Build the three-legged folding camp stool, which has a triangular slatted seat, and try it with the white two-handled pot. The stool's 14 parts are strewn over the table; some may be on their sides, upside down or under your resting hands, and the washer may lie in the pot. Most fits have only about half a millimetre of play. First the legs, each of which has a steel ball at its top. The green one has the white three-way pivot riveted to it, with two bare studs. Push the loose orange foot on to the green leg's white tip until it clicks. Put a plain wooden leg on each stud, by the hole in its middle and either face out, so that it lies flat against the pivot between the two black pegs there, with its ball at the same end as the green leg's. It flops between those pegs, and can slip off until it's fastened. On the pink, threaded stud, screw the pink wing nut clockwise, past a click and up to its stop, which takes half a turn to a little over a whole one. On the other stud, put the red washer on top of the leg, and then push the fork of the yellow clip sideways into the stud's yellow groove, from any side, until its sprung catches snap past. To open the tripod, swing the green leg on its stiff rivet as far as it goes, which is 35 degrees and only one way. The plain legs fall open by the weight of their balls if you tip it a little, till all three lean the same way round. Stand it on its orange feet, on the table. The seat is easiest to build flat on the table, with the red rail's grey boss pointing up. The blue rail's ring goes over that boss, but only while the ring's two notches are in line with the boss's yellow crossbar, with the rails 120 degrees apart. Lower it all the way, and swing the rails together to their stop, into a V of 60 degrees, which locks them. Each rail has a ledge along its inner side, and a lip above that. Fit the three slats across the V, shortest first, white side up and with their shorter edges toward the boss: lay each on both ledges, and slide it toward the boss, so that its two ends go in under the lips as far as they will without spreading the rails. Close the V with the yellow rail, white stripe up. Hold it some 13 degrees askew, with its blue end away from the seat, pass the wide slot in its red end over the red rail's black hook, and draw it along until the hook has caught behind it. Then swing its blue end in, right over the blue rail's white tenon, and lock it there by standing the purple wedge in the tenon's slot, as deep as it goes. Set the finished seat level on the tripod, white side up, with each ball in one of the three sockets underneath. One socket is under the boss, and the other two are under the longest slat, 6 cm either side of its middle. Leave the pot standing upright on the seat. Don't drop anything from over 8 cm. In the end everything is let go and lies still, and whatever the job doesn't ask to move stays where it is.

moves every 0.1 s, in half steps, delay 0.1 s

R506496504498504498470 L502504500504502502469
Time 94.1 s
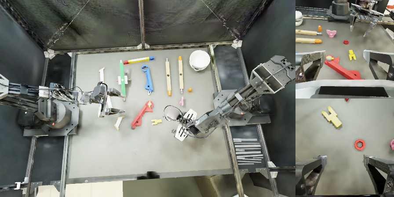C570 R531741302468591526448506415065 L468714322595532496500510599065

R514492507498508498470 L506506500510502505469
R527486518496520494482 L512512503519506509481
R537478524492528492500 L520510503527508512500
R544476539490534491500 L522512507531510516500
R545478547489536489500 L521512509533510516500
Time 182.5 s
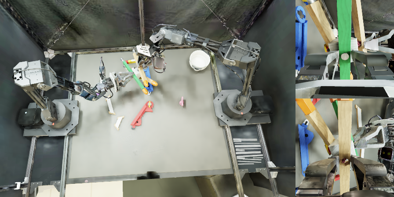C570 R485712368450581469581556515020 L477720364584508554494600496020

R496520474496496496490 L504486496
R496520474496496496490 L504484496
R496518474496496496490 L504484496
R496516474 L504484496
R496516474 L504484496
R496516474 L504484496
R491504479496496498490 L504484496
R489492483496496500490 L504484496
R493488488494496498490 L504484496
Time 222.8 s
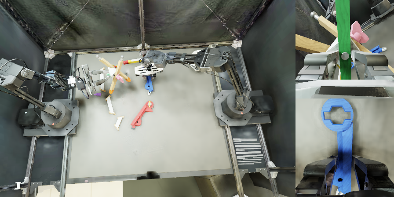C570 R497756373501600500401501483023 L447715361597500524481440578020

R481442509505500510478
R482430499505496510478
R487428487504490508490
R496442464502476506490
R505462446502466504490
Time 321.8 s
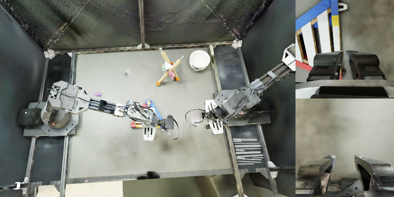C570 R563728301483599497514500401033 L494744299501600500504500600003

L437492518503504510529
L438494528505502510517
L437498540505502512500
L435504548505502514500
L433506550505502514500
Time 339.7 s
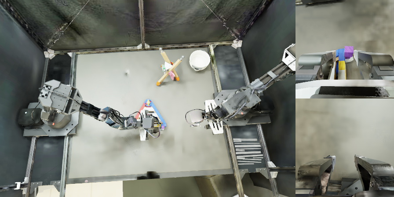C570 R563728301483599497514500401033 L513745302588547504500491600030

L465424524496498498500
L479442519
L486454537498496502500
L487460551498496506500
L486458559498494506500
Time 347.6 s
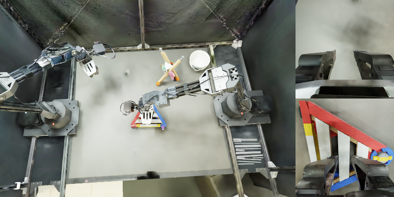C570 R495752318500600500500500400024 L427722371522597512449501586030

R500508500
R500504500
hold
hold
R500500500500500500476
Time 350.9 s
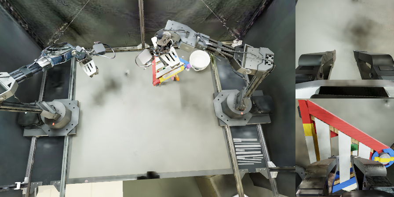C570 R515689361499600500552501414020 L427722371522597512449501586030

R532496564502488504490
R525506554502492502490
R518514537500494502490
R511514525500494500490
R507512518
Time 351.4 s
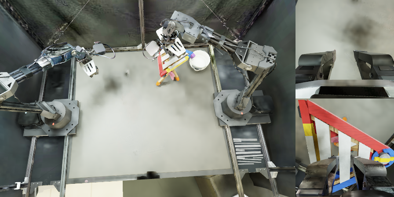C570 R521692373499600500558501419020 L427722371522597512449501586030

R505510514500496500490
R505510514
R505510512
R504506508
R502506506
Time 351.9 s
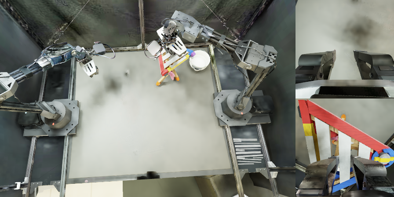C570 R522695376500600500560500420020 L427722371522597512449501586030

R502508504
R502510504
R502510504500498500490
R502506504
hold
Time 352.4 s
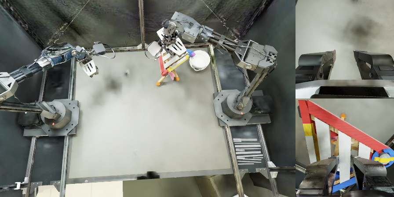C570 R522697376500600500561500421020 L427722371522597512449501586030

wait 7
R498504500
R498510500498502500490
R500514498
R500518500
R500512500
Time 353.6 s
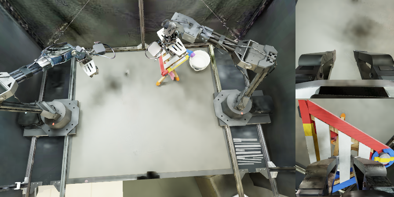C570 R522698377500600500561500421020 L427722371522597512449501586030

R500508500
R500510500
R500512500
R502516500
R500516500
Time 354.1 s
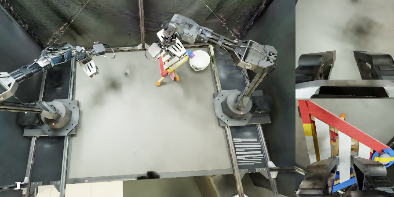C570 R522700377500600500561500421020 L427722371522597512449501586030

R500516500
R500512500
R500512500
R500514500
R502512500
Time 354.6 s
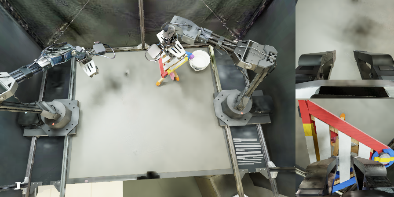C570 R522702377499600500561500421020 L427722371522597512449501586030

R500506500
R500504500
R502504500
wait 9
R496494502500502502514
R490484505502502504500
R492478506
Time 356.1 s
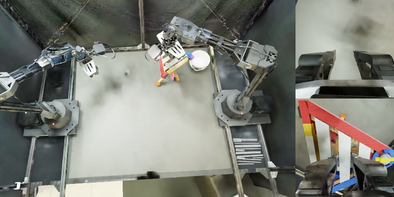C570 R522703377500600499560500420026 L427722371522597512449501586030

R492472504502500504492
R496462502502500502491
R496452502502500502494
R516432505504494506506
R534418508506490508506
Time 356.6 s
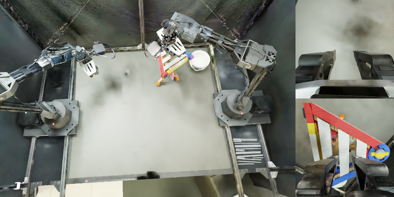C570 R522698377499600499560500420024 L427722371522597512449501586030

R557430511506482506500
R573448514506478504500
R577470513502478500500
R581482517502476498500
R583488519502474500500
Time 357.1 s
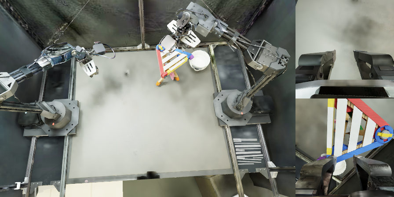C570 R535689380498600500571501429029 L427722371522597512449501586030

R585488521504474500500
R555490513504484502500
R553496517504482500500
R561504520502476500500
R576506529504476500500
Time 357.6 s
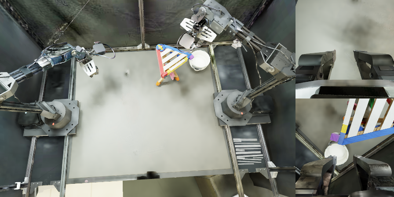C570 R550688384499600501582501443029 L427722371522597512449501586030

R557504521502484500500
R555504519502484500500
R561508522502478500500
R575510527504476500500
R555506519504484500500
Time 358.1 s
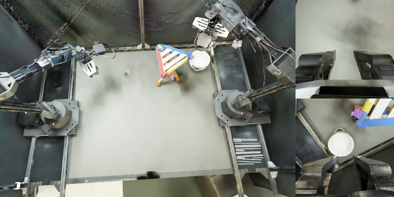C570 R564690389499600501590502457029 L427722371522597512449501586030

R553508519502482498500
R559510522502476498500
R576514529502476498500
R553508519502486498500
R541526514502486498500
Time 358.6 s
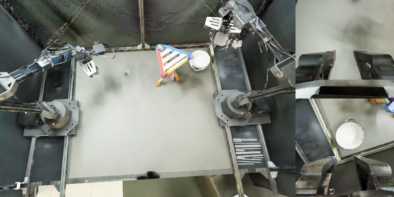C570 R578692395498600502596502472029 L427722371522597512449501586030

R539546512502482498500
R539544514502486498500
R525554510500492498500
R510568503498494498500
R504580500498494498500
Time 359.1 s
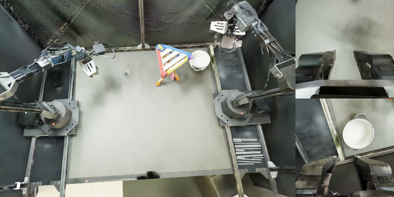C570 R585702397499600502598502480029 L427722371522597512449501586030

R502562500
R502564500
R502574498
R502586498496496498500
R500566498496496498500
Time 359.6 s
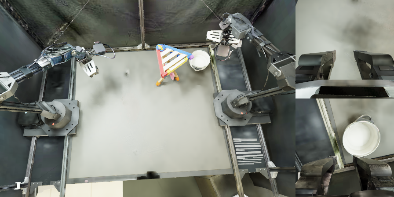C570 R585717396499600502598502482029 L427722371522597512449501586030

R502558498
R500556496
R500552496
R500544496498496498500
R500538496
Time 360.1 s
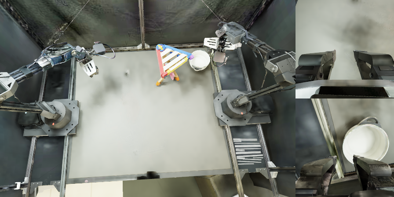C570 R585729396499600501598501482029 L427722371522597512449501586030

R502532496496496498500
R502522496
R500518496
R500518496
R500520498
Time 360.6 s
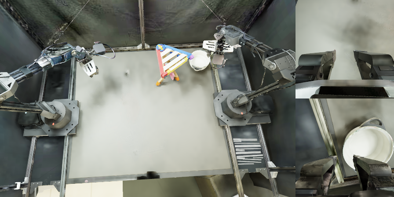C570 R585733396499600501599501483029 L427722371522597512449501586030

R500520498
R500520496
R500518496
R500512496
R502508496
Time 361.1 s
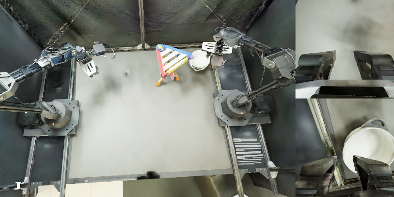C570 R584736396499600501599501483029 L427722371522597512449501586030

R502506496
R502506496
R500506498
R500504498
hold
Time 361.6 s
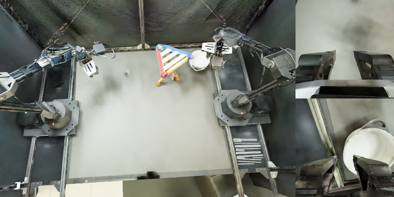C570 R585737395499600500599501484029 L427722371522597512449501586030

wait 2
R502510500
R502520502500502500500
R502526502
R502526504
R502522502502504500500
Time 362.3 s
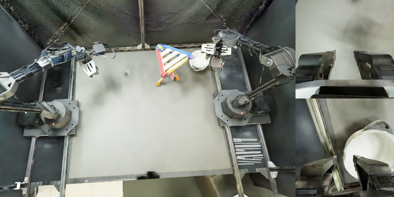C570 R585740395500600500599500484029 L427722371522597512449501586030

R500518502
R500514502
R500512504
R500514502
R500514502
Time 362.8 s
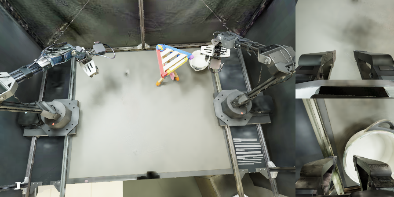C570 R585744396500600500599500484029 L427722371522597512449501586030

R500510502
R500506502
hold
hold
hold
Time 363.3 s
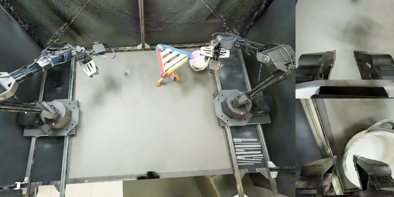C570 R585746396500600500599500484029 L427722371522597512449501586030

hold
hold
R500498500500502500471
R500498500500502500471
R497478512506500502485
R491456523510500505493
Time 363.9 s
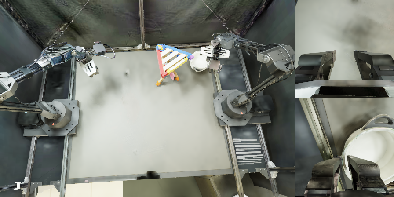C570 R585746396500600500598500482008 L427722371522597512449501586030

R493436522510500505493
R495424516508500502493
R499406510506500502493
R500390508506500502493
R502374508
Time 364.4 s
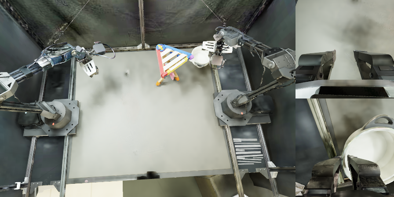C570 R585733397499600503598501482008 L427722371522597512449501586030

R504368506
R506364506
R506362504
R500362500
R494364498
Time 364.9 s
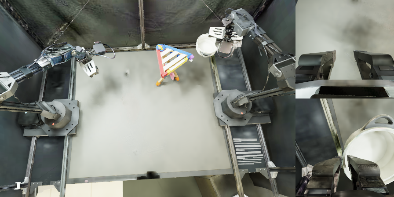C570 R586707398499600503598501481008 L427722371522597512449501586030

R477378491500498502493
R459390486498498502493
R437398474
R426402468
R422422465
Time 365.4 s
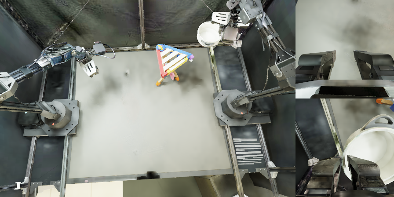C570 R580683395499600502598501480008 L427722371522597512449501586030

R422444465500496502493
R432458468
R430472468
R424480465502496504493
R418484463502496504493
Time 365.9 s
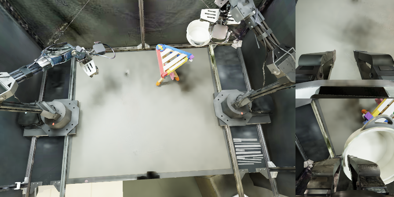C570 R565674388500600501598501480008 L427722371522597512449501586030

R418488461502496504493
R418494461
R424494465
R432508466500496502493
R444518469
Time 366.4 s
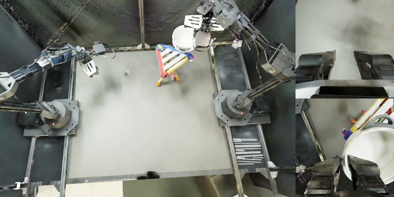C570 R549675380500600501598501480008 L427722371522597512449501586030

R452520473498498500493
R465518478
R473516482
R475514484
R477514485
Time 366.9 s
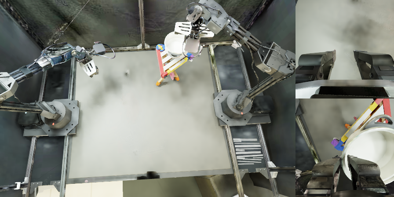C570 R541679377501600500598500480008 L427722371522597512449501586030

R479512487
R483510487
R485508489
R487506489
R487506489
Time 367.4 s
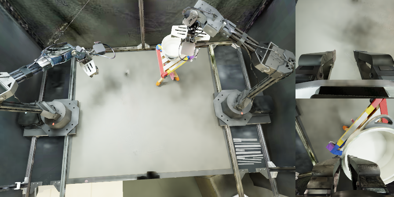C570 R538682375501600500598500480008 L427722371522597512449501586030

R487506487
R489504489
R490500491
R492498492
R494498492
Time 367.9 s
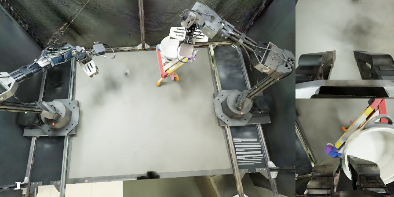C570 R537684375501600500598499480008 L427722371522597512449501586030

R494498492
R494496492
R496496494
R498496498
R498496500
R498496500
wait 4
R502496498502500504493
R506494496504500506493
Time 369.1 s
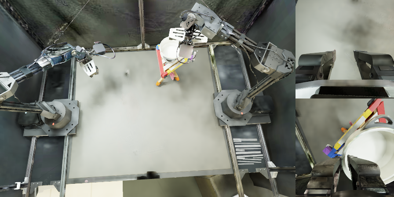C570 R536683374500600500598500481008 L427722371522597512449501586030

R506508496
R506520496
R504524496
R504522498498500498493
R504518498
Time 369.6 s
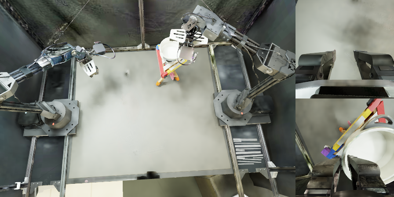C570 R536685374497600502598503481008 L427722371522597512449501586030

R502518498498500496493
R502520500
R502520500496500496493
R500522500496500494493
R502522500
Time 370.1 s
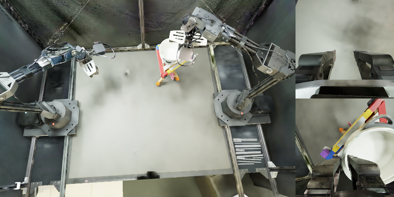C570 R536687374498600501598503482008 L427722371522597512449501586030

R502522500
R504518500
R504516500
R504514500
R504512500
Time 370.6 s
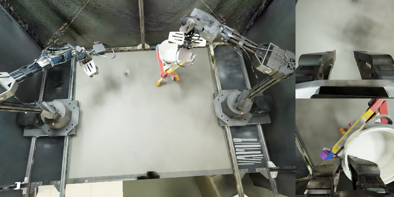C570 R536689374498600501598502482008 L427722371522597512449501586030

R504512500
R504510500
R502506502
hold
hold
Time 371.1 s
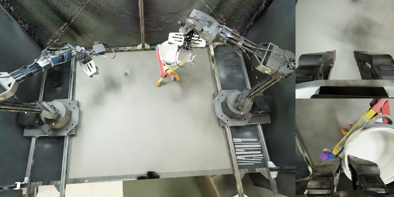C570 R536690373500600500598500482008 L427722371522597512449501586030

hold
R502502502500500500521
R500502502500500500521
R500500500500500500515
hold
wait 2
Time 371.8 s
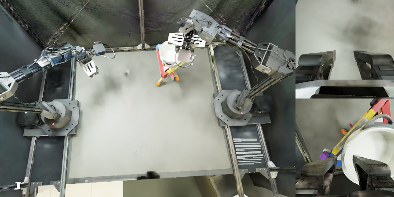C570 R536691373500600500598500482027 L427722371522597512449501586030

hold
R496486502502500504500
R492474504504500506500
R494456504504500506500
R496444502
R511442513502506502500
R525448526500512502500
R544470543500520500500
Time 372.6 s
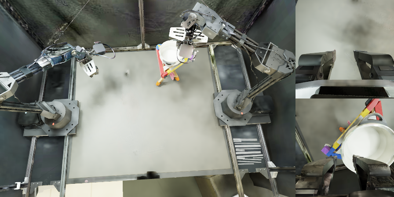C570 R536682375498600501598502480027 L427722371522597512449501586030

R557488552498526498500
R563496556498528498500
R544496535498518498500
R542490535502518502500
R546484543504520504500
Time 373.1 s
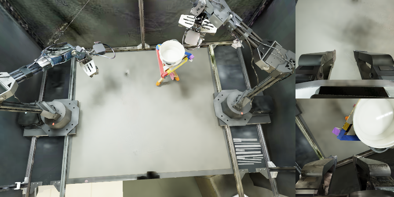C570 R547680385500600500593500464027 L427722371522597512449501586030

R557480557504526504500
R545482547504522504500
R542486539502520502500
R538492534500518500500
R540498532500518500500
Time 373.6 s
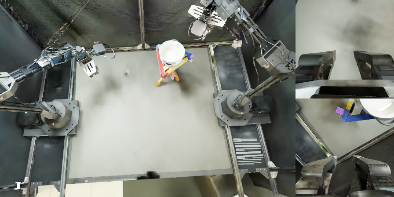C570 R557679394499600501587501450027 L427722371522597512449501586030

R534500530500516500500
R527500526498512500500
R519500519498508500500
R515498517500508500500
R511496515502506500500
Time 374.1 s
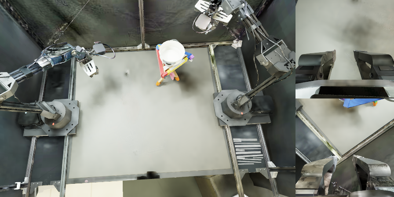C570 R564679400500600500581500442027 L427722371522597512449501586030

R509496515502506500500
R509496515502506500500
R511496515502506500500
R511494513500506502500
R509496513
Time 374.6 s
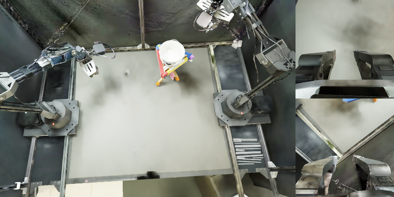C570 R566679402500600500579500439027 L427722371522597512449501586030

R506494508
R500496506
R498496504
R498496502
R500494502
R500494502
R500496502
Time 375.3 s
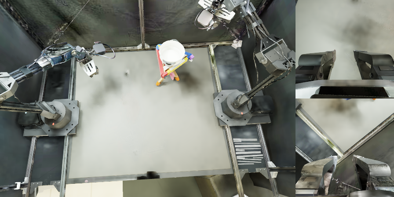C570 R567679403500600500578500438027 L427722371522597512449501586030

hold
hold
hold
hold
hold
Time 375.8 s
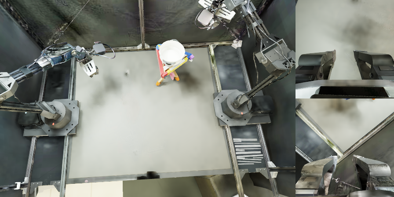C570 R567679403499600500578500438027 L427722371522597512449501586030

hold
hold
hold
hold
hold
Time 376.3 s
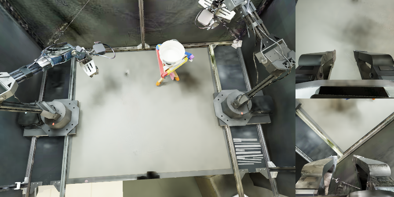C570 R567679403499600500578500438027 L427722371522597512449501586030

hold
hold
hold
hold
hold
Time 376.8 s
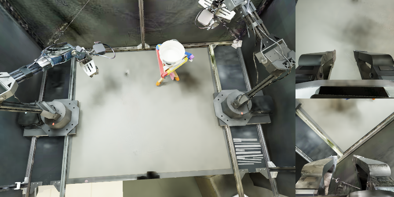C570 R567679403499600500578500438027 L427722371522597512449501586030

done
